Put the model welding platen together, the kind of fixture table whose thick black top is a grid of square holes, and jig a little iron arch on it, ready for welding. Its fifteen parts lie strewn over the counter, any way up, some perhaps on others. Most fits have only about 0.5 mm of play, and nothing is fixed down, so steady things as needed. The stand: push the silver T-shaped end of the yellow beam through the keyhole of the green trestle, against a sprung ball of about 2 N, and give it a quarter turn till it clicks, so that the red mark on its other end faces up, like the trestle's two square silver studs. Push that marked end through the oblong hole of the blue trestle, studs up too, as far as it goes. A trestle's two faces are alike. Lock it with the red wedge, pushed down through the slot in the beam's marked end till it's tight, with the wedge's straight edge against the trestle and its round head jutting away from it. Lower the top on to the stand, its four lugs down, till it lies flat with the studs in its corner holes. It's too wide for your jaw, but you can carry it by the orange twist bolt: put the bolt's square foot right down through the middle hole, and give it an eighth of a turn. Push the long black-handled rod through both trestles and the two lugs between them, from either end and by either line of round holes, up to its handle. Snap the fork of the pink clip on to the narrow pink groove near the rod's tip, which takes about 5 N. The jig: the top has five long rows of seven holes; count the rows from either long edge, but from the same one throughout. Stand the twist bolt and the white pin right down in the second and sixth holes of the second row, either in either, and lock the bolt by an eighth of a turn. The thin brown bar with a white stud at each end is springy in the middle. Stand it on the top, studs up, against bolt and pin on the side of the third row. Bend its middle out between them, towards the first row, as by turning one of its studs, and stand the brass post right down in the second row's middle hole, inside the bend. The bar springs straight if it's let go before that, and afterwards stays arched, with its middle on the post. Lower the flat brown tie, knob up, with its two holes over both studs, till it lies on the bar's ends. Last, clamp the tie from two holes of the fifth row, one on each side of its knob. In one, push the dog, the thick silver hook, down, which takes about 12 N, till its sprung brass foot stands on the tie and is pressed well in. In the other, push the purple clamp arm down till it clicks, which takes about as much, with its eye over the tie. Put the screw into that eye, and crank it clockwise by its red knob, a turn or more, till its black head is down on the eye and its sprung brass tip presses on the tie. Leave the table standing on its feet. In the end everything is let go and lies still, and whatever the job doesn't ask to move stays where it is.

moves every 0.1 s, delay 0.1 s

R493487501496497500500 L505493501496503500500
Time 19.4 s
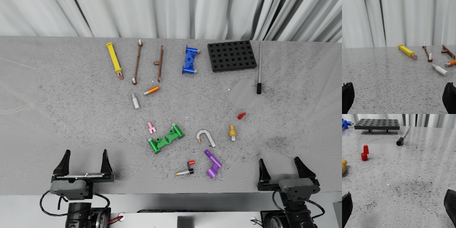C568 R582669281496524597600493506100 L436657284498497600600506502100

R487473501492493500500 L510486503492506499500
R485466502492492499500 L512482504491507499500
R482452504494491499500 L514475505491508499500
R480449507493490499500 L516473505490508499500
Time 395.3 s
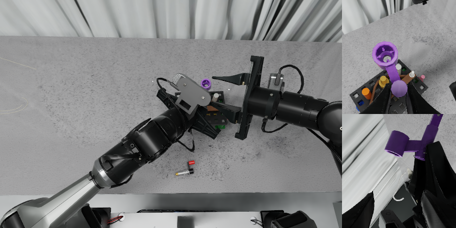C568 R524603307424544548492567426056 L521626311552557563578497438016

R517471502512502495506 L516514501491494506490
R511484502508502497500 L504505498496496504490
R506494504504502499500 L495497496499498502490
R504494506503503500500 L494494495
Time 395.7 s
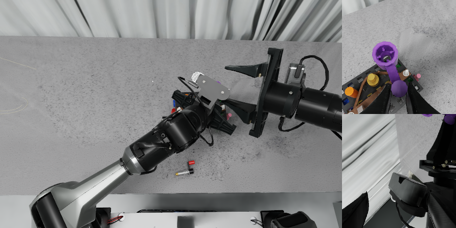C568 R527597306426543551496573432062 L527631313547564561581496442016

R503495506502503500500 L493493495
R503495506502503500500 L493493496
R502495505502502501500 L494494496
R501496505 L496494497
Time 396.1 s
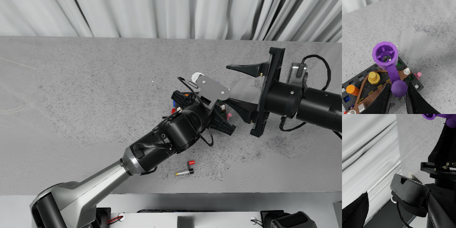C568 R528596307426543552496574433062 L526631312545565561582497442016

R501497504 L497495498
R501498503 L499496499
R500499502 L499498500
hold
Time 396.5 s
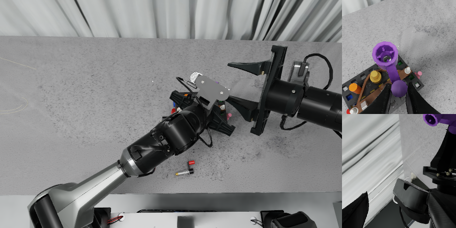C568 R528595308427542554494575434062 L526630312546565561582497442016

hold
hold
R504488502506501500500
R509476504513503499500
R514465504519504499500
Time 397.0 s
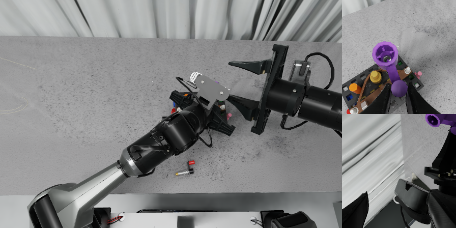C568 R529593308427540556495578437062 L525629312546564561582497443016

R517457503523505499500
R514469500517504499500
R514468498518505498505
R515465497519505498505
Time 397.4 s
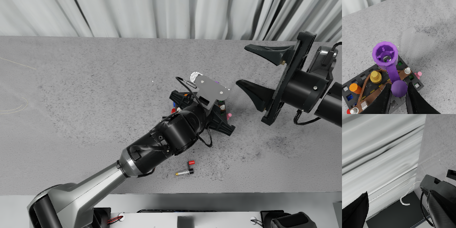C568 R533582309430528566493589454064 L525629312546564561582497443016

R513471498516504498500
R516469497518506497500
R517466495519506497500
R520472496520507493500
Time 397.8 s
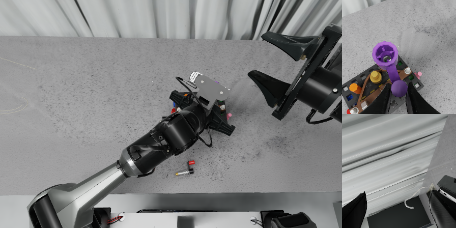C568 R537573309434518573494596472067 L525629312546564561582497443016

R522481496520507489500
R522501499517507484500
R523517502514507481500
R522529504511506478500
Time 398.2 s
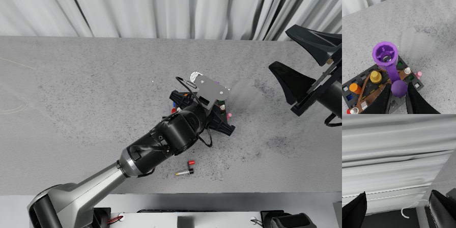C568 R544569306440512579508599492067 L525629312546564561582497443016

R522534505509505477500
R521535504509504476500 L510511502496497503490
R520537502508503476500 L520521504492494506490
R519540500507502476500 L526531502489492508490
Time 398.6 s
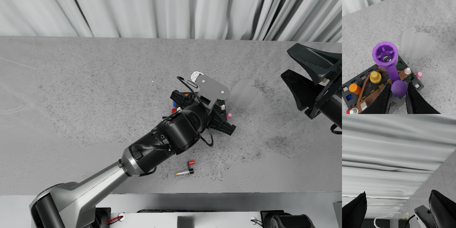C568 R552579307448517584533595501067 L528631313543567561583497444016

R519541499506502476500 L527537500489490509490
R518542498505501475500 L519534498492492507490
R518543497505500475500 L511528498495494505490
R517545496504499475500 L503520498498496502490
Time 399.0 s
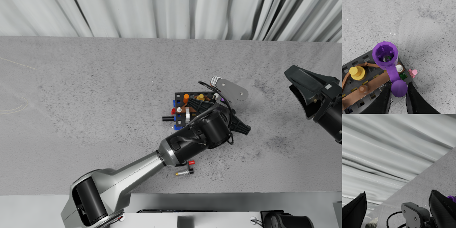C568 R558590305455523586557582508067 L536644313532576556587500451016

R516546496504499475500 L499514498499497501490
R515547495503498475500 L498509498
R515547494502498475500 L499506498
R515548493502497476500 L499502498
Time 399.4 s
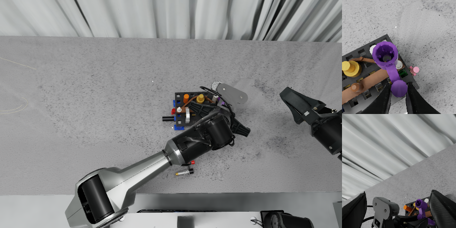C568 R564603302462529588577562513067 L536649313530577556588500453016

R514549492501496476500 L498500498
R513551492501496476500 L498498498
R511551491501495477500 L498498497
R511550492501495478500 L498498497
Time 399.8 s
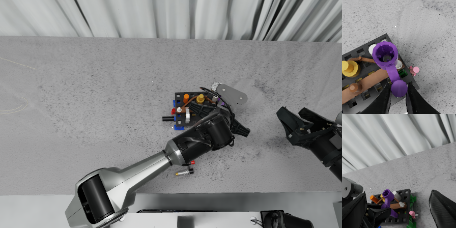C568 R569616298469535588591537518067 L536649313530577556588500453016

R511548494502496478500 L498498498
R510545495502496480500 L498498498
R510541496503497482500 L498497498
R509534498502498486500 L498497499
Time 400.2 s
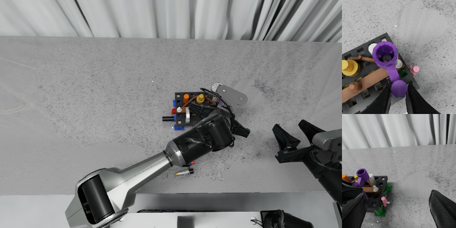C568 R573628294476536590597510522067 L536649312530577556588500453016

R506529499500498490500 L498498499
R504525499499499493500
R503523499498499495500
R502521500498499497500
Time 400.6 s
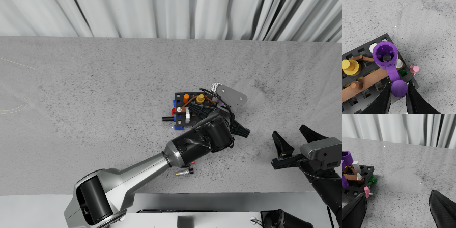C568 R575634293481535592597496522067 L536649312530577556588500453016

R501520500497498498500
R500519500497498499500
R499518500496498499500
R498519499496498500500
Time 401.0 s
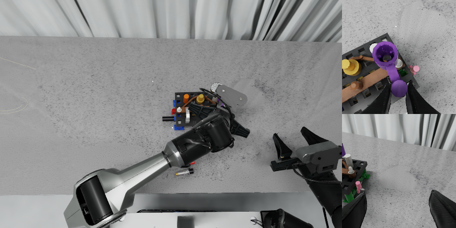C568 R577637293483535592597489522067 L536649312530577556588500453016

R498518500496498500500
R498517500495498501500
R497513501495498503500
R496512501495498504500
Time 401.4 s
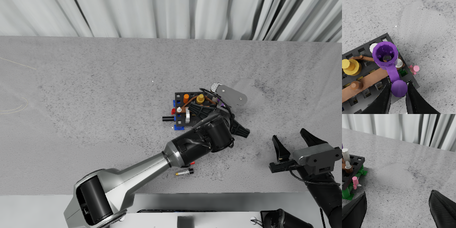C568 R577639293484535592596485522067 L536649312530577556588500453016

R496512501495498504500
R496512501495498504500
R496510501496498504500
R496508500496498503500
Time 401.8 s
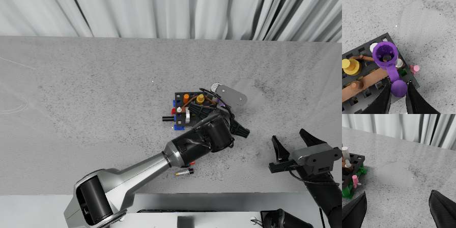C568 R577640293483536592596487523067 L536649312530577556588500453016

R497505500497498502500
R498503500
hold
hold
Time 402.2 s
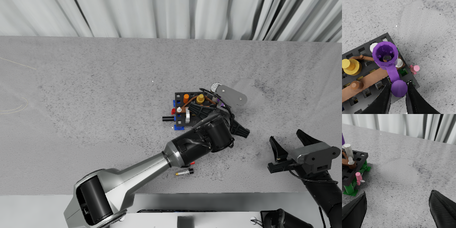C568 R576642293481538591596489524067 L536649312530577556588500453016

hold
L499502498499494500490
L498504496499488500490
L499506497499490500490
L501508499500494500490
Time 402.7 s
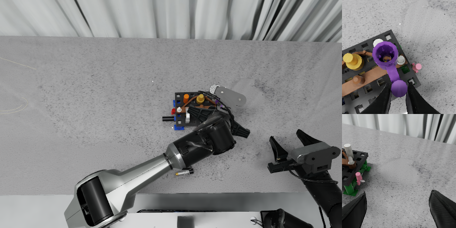C568 R576642293481538591596489524067 L535649311525578558592500461016

L502508502
L502507502
L503506502
L503505502
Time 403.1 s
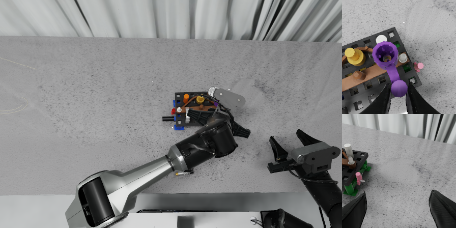C568 R576642293481538591596489524067 L535650311524578559593499463016

L503505501
L503505501
L503504501
L502503501
hold
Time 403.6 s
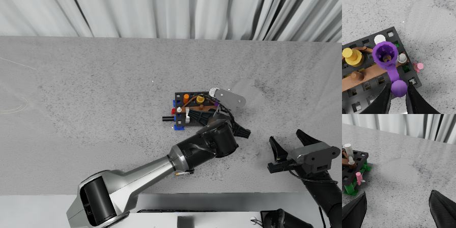C568 R576642293481538590596489524067 L535651311523578559593500463016

hold
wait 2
L500502500
L500505500
L500505500
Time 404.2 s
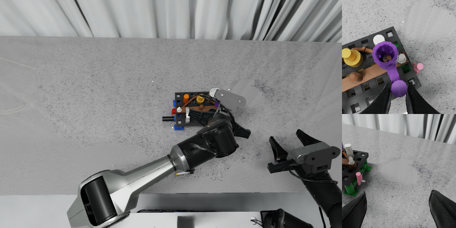C568 R576642293481538590596489524067 L535652311523578559593500463016

L500504500
L500502500
hold
hold
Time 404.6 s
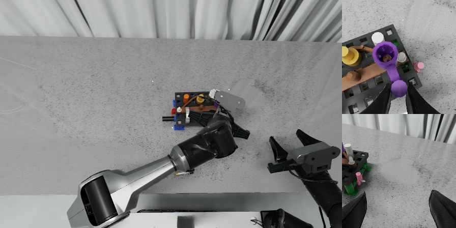C568 R576642293481538590596489524067 L535653311523578559593500463016

hold
hold
L500503500
L500508500
L500513500
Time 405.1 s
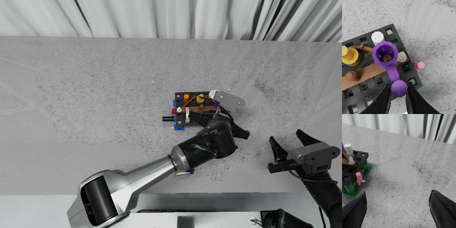C568 R576642293481538590596489524067 L535654311524577559593500463016

L499517499
L498524498497499502490
L497531497495499505490
L494539495493498508490
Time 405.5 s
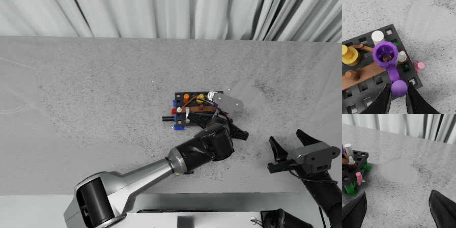C568 R576642293481538591596489524067 L535654311525576560593499463016

L492548493491498510490
L490556491489497512490
L488557489488497513490
L485555487487496513490
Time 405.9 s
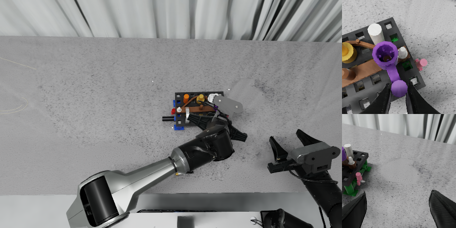C568 R576642293481538591596489524067 L535659311523577559593500463016

L483561485485496515490
L483562485485496515490
L482563485485496516490
L482563485485496516490
L482562485485496515490
L482562485485496515490
L482562485485496515490
L486549488488497512490
L489536492491497509490
L493523495495498506490
L496510498498499503490
L498505500499500501490
L500499501500500499490
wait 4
L500501501500500500514
L500501501500500500513
L500501501499500500510
hold
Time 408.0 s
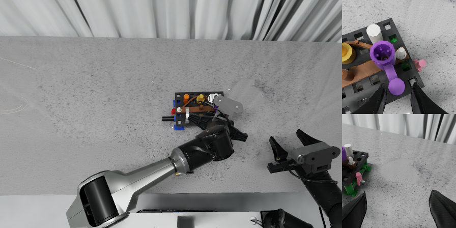C568 R576642293481538591596489525067 L536659311524577559593500462027

L498501500
hold
R487500497500494500500 L496493494
R474500495500488501500 L494485488
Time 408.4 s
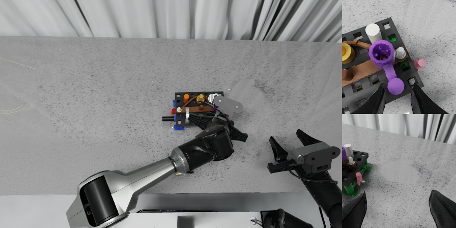C568 R576642293480538590596489525067 L536659311524577559593500462027

R464500491500483501500 L488478482500501502500
R461500489500481501500 L485472478500504502500
R467499489500484501500 L477475475499510505509
R473499490500487501500 L469483474498515509509
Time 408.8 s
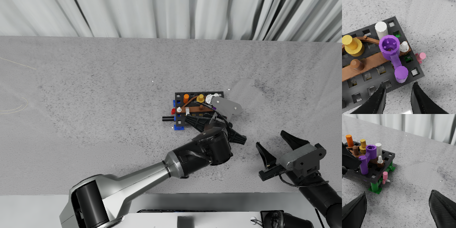C568 R563642289461538583588490546067 L531651306525578558592501460031

R485499495500493501500 L464492473497519511512
R495499499 L462496474496521512507
R502499502 L473499482497514508500
R503499502 L474501481497515508507
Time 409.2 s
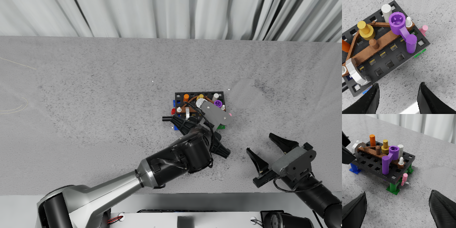C568 R558642287454538580584491553067 L520647299528582551580509441042

R504499502 L471503478497517508507
R504499502 L477504481497514507500
R503499502 L476506478497516507508
L475508475497517507508
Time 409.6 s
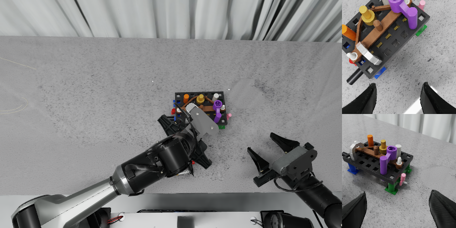C568 R559642288455538581585491552067 L511646293530584546569514429052

L481509479497514505500
L487515476496516506500
L490523471495517506500
L495533466494519507500
